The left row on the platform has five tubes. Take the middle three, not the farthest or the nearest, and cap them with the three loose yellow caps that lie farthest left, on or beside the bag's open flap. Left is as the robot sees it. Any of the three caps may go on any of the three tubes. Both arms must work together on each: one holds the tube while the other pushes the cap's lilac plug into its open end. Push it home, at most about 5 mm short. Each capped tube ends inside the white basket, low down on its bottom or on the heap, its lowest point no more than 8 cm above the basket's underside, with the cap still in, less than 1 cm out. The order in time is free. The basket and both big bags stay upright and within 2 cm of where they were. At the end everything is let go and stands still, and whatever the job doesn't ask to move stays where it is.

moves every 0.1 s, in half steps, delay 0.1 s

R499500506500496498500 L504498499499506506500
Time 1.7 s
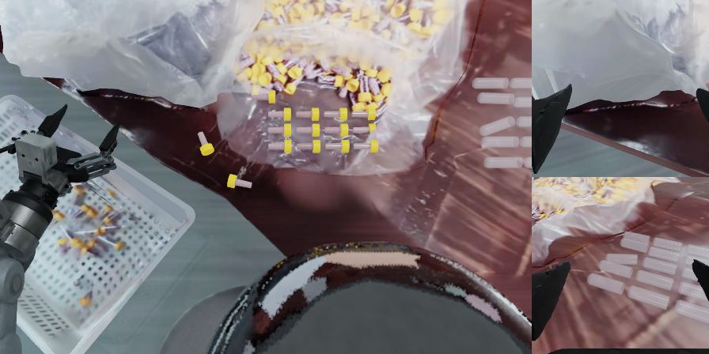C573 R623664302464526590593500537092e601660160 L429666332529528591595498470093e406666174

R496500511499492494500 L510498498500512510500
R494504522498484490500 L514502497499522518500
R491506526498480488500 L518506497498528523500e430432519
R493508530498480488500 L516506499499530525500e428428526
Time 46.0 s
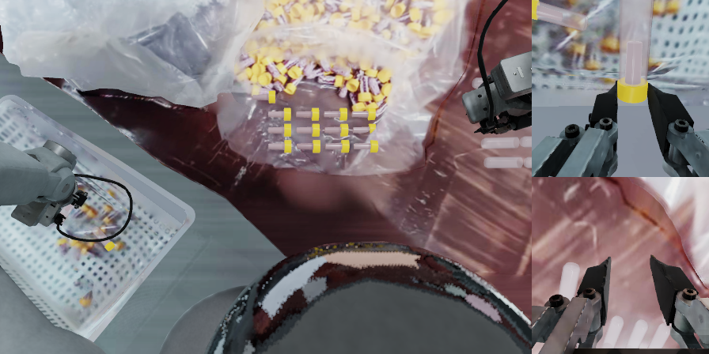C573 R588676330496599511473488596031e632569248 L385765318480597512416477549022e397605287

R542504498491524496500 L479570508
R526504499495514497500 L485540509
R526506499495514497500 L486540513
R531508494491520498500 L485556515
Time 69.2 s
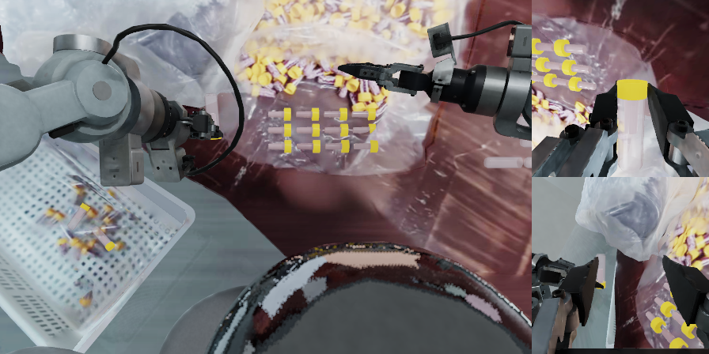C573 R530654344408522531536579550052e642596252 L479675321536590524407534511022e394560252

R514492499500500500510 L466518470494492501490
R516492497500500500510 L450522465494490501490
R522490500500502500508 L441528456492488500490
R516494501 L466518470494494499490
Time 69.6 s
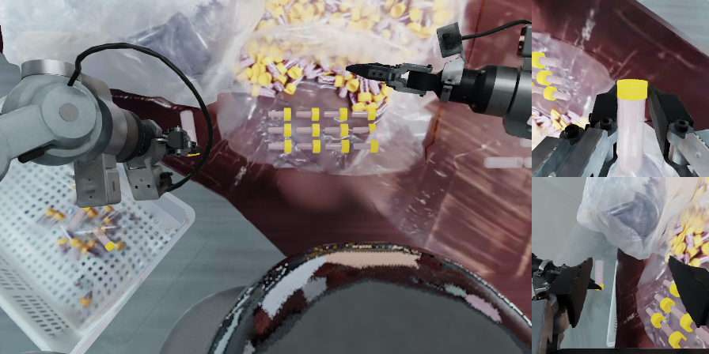C573 R533653343408523531536579549061e644597249 L469679315534591523406535503022e388565244

R514492499500502500510 L468520471494494499490
R518492497500500500510 L453526466494490499490
R520488496500500500507 L443534458492488500490
R515492501 L468520471494492501490
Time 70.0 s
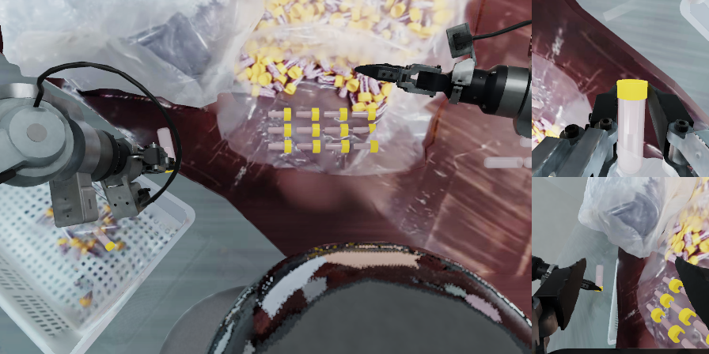C573 R535652342407523530536579549070e645598246 L462683310534592522406535497022e383570236

R515492503502502500510 L468522471494492501490
R518492499502502500510 L455530466494490499490
R520488498500502502508 L447538459492488500490
R512492498 L468522473494492499490e506486480
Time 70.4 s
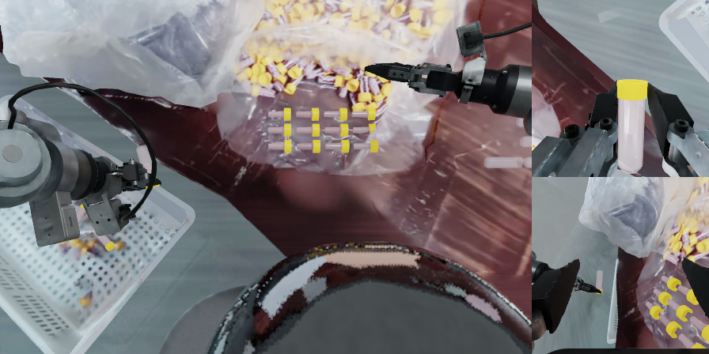C573 R538650341408523531536579550081e646600242 L451689304532593521407535487022e379574228

R512494500500500500510 L469524475494492499490e510482486
R516492497500500500510 L454534470494490501490
R520488500500502500507 L445542466492488502490
R515492501 L465526478494492501490
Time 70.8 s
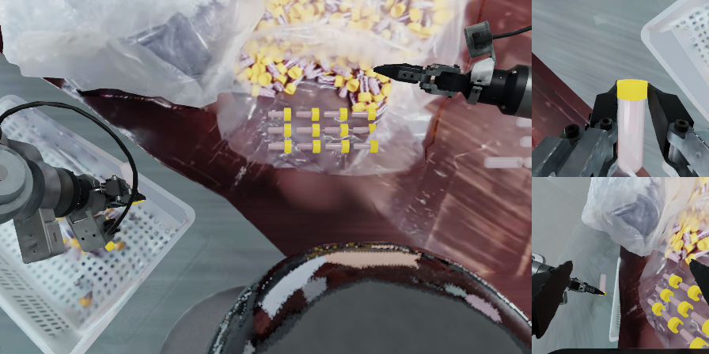C573 R541649340407522530535579549090e647601240 L444695299531593519408535480022e380572224

R509496502 L464528480496492501490
R505500503 L455538476494488499490e511484502
R503500504 L445546470492486500490e510484508
R503500504 L464530480494492501490
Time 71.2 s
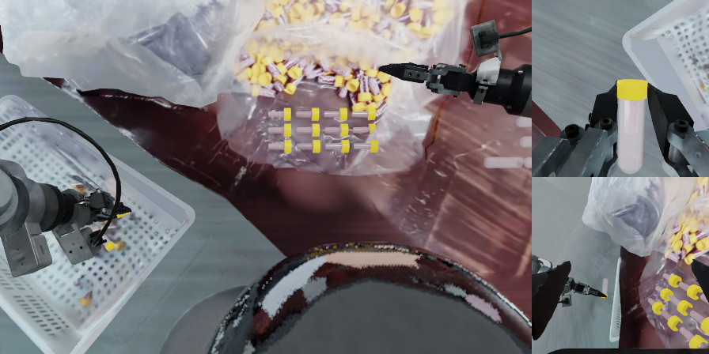C573 R542648340407522531536579549091e647602238 L437700295531593518410535474022e381571222

R503500504e496486503 L468534480494492501490
Re496484503 L459544477494488501490
L450554471492486500490
L468534482494492499490
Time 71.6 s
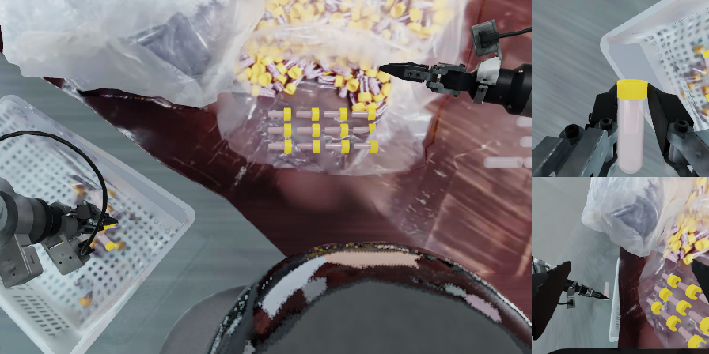C573 R542648340408523531536579549091e647600239 L428709291529594517412533465022e381571224

L471538485494492501490e496510519
L464550482494490499490e490518522
L457560478492488500490
L469538486494490501490
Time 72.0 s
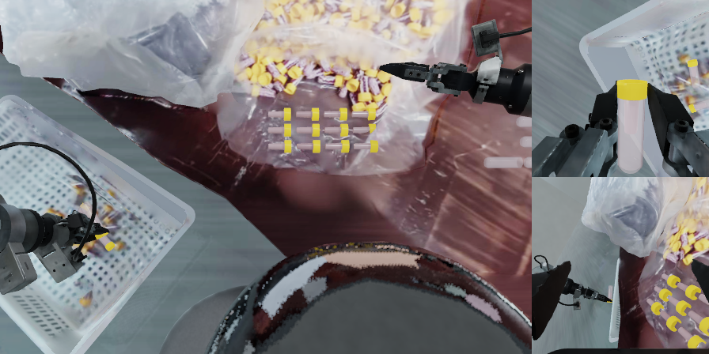C573 R542648341408522531536579549091e647600239 L421718288528595515415532458022e379575227

Re496484503 L471538487494492501490
Re497484505 L467552486492490500490
L460566481492486500490
L471540489494492501490
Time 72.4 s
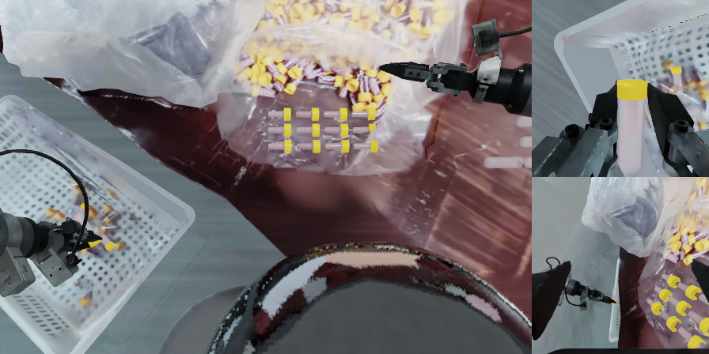C573 R542648341408522531536579549091e646598239 L415727286527595513418530451022e376582228

L474542491494492501490
L470554493494490501490
L465568486492486500490
L477540494496492501490
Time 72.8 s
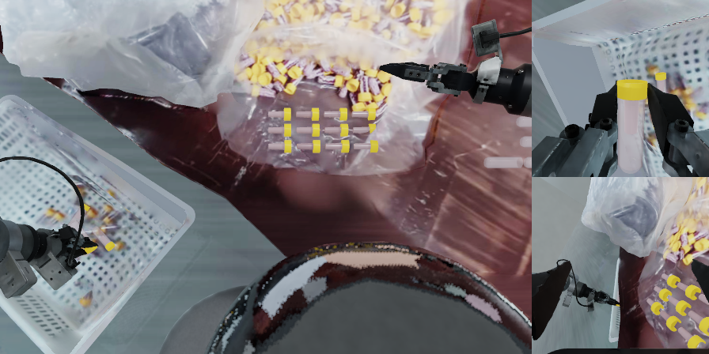C573 R542648341408522531536579549091e646598239 L411736285526596511421528445022e373590229

Re496484503 L477542496496492501490
Re495482505 L475556497494490499490
L470570492492486500490
L477542498494492501490
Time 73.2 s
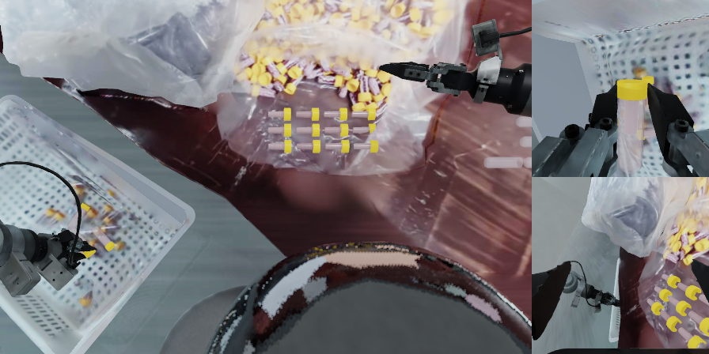C573 R542648341408522531536579549091e646596240 L406746284526596510426527439022e370601227

L479542498496496501490
L476556503
L475572497498496500490
L481544497
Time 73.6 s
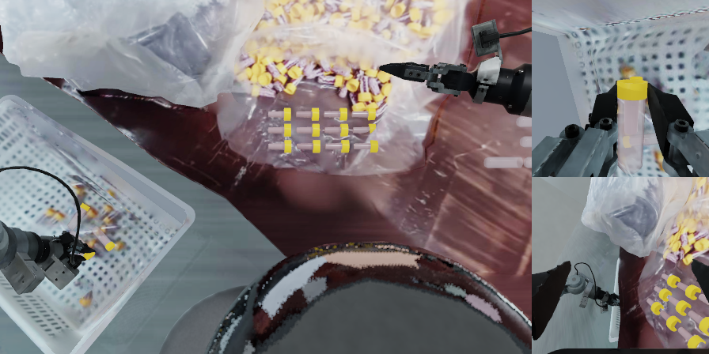C573 R542648341408522531536579549091e646596240 L402757285526596509428525435022e369613225

L482542501
Re496486503 L478556504
Re494484503 L480572502
L482544501e510556486
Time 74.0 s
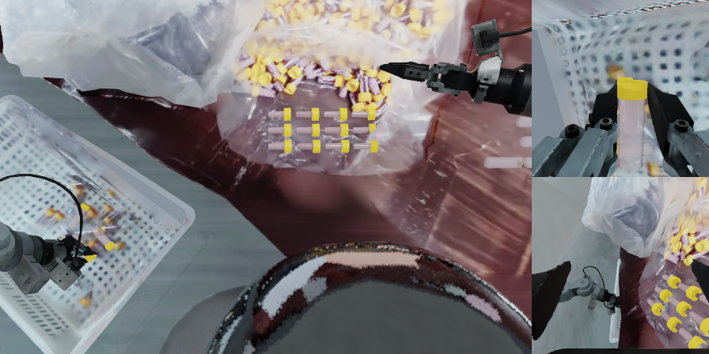C573 R542648341408522531536579549091e645595240 L399768285526596508429525434022e370626222

L482542503e512554490
L478558504
L482568503
L484544501
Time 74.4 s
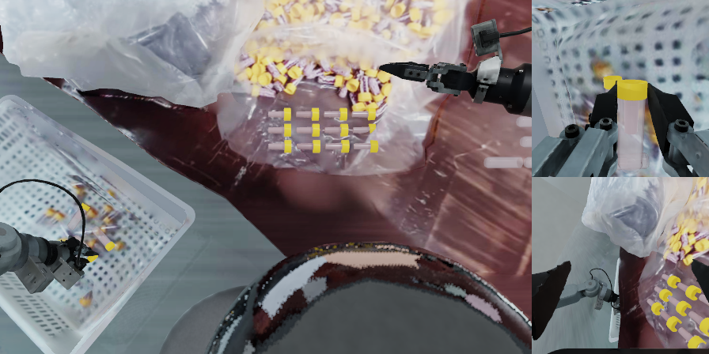C573 R542648341408522531536579549091e645594241 L395781286526596508429525434022e373641220

L486534503
L488536502
L494536499e509524517
Re496486503 L492528500e504512520
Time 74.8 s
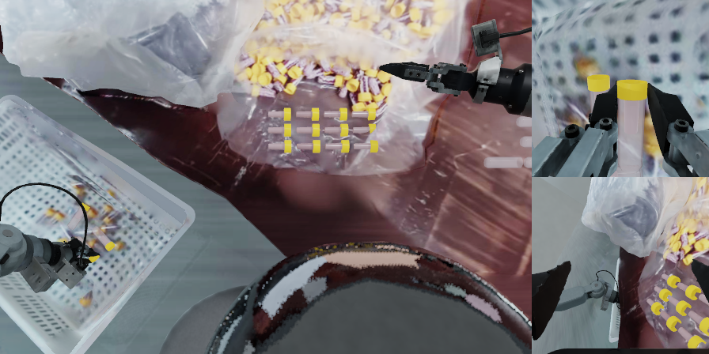C573 R542648341408522531536579549091e645594241 L393789286526596509429525434022e376649221

Re494486503 L492520500
L496518499
L496516499
L496512499
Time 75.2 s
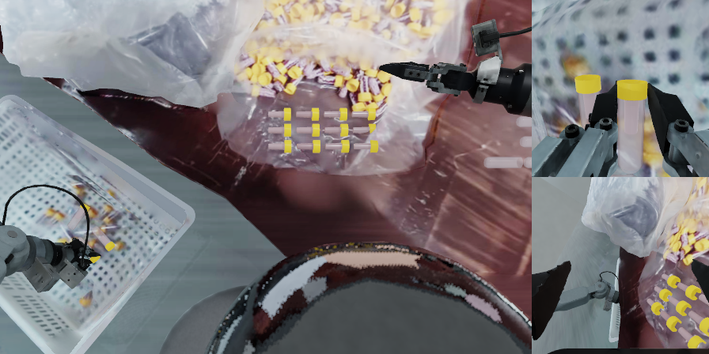C573 R542648341408522531536579549091e644593241 L392793287525596509429524434022e377651223

L498512498e501500516
L500512498e499498518
L496510499
L493506497498500500515
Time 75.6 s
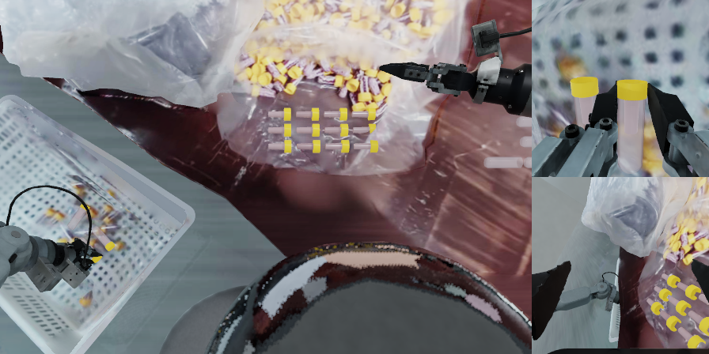C573 R542648341408522531536579549091e644593241 L392796287525596509429525434022e377653226

L500504498498500500515
L500502498500500500513
Re496490503 L502500498500500500506
Re496490503 L499500496
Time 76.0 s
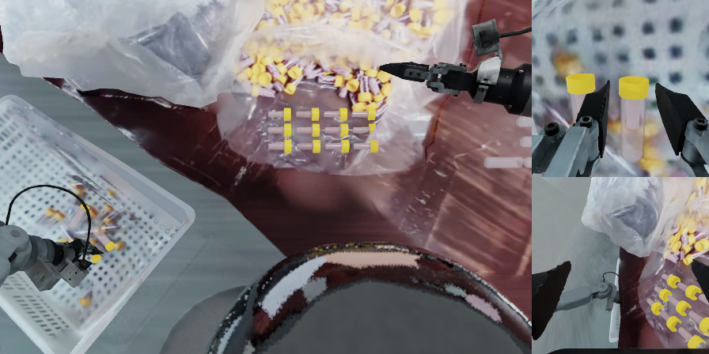C573 R542648341408522531536579549091e644592241 L391796288525596509429525434036e377653226

L501500494
L501500496
hold
hold
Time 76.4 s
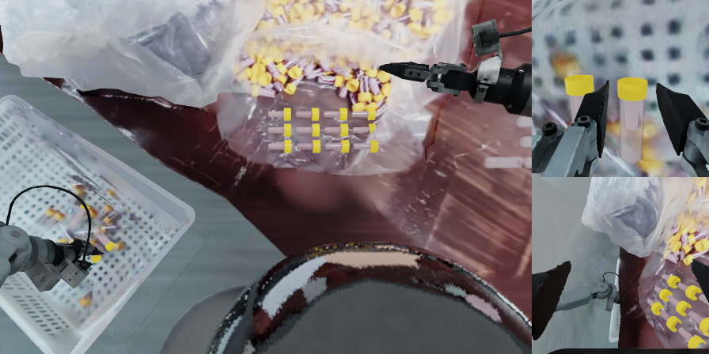C573 R542648341408522531536579549091e644591242 L391796287525596508429524434037e377652226

L500478498
L500458498
L499426504500500500514
L505406505502500500514
L505396507502502500524
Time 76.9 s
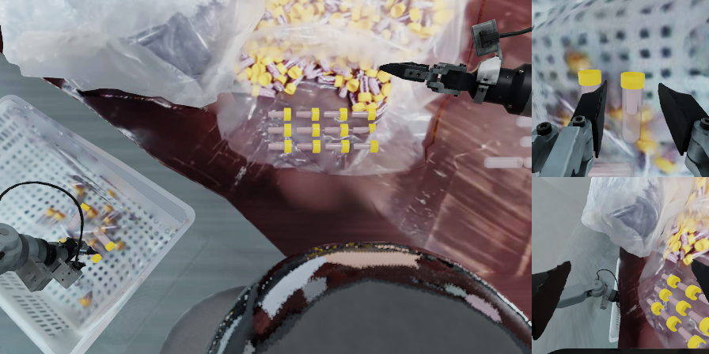C573 R542648341408522531536579549091e644591242 L390785286525597508430524433043e374643225

L511398502500502498518
L509396504502502500525
L507396503502502500518
L511398502500502500525
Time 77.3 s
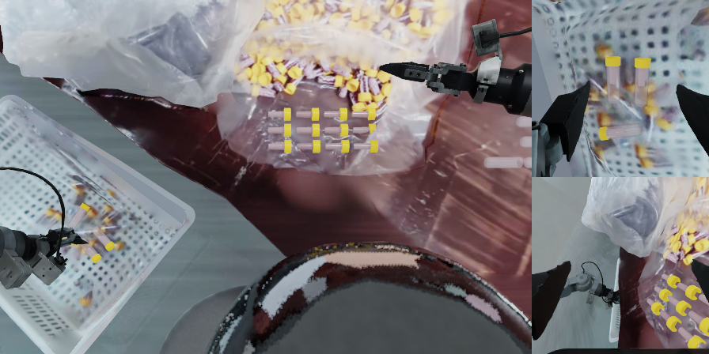C573 R542648341408522531536579549091e644591242 L390764287525597508430524433071e369622224

L509400502500502500518
L506440501502502500511
L506482501
L507502497
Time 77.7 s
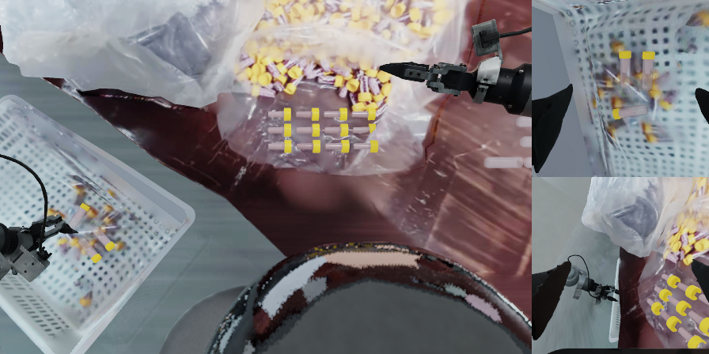C573 R542648341408522531536579549091e644591242 L391748287525597509429524433092e369605225

hold
hold
hold
hold
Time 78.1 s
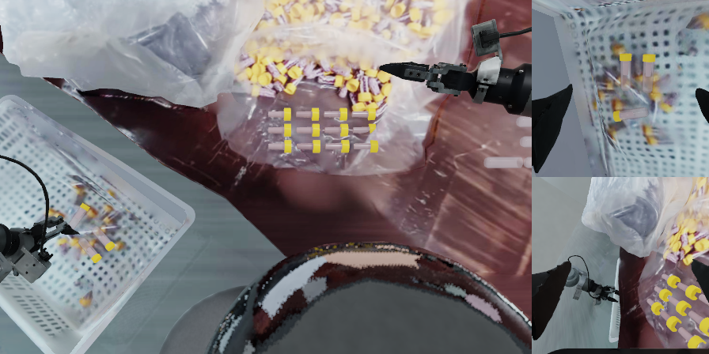C573 R542648341408522531536579549091e644591242 L391748287525596509429524434092e369605225

hold
hold
hold
hold
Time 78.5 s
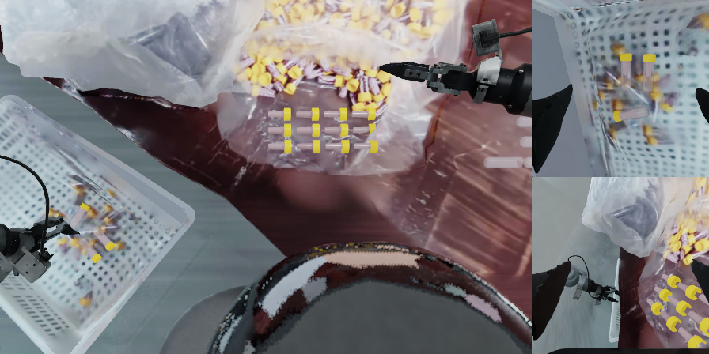C573 R542648341408522531536579549091e644591242 L391748287525596509429524434092e369605225

hold
hold
hold
hold
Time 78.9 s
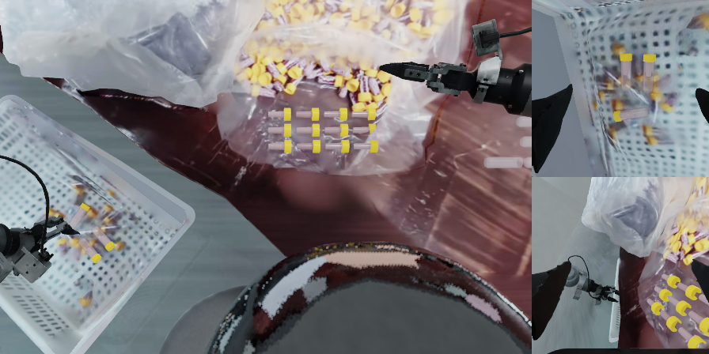C573 R542648341408522531536579549091e644591242 L391748287525596509429524434092e369605225

done
